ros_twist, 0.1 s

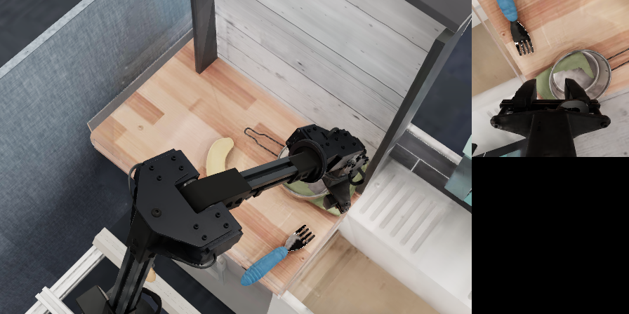R 345 -43 62, 2 4 -100, 34 94 5, 37. Camera 35 -170 885, 28 28 -92, 70 -71 0

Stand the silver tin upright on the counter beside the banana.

twist: {linear: {x: -0.002, y: 0.002, z: -0.015}, angular: {x: 0.02, y: 0.03, z: 0.00}}
gripper: {position: 0.036}
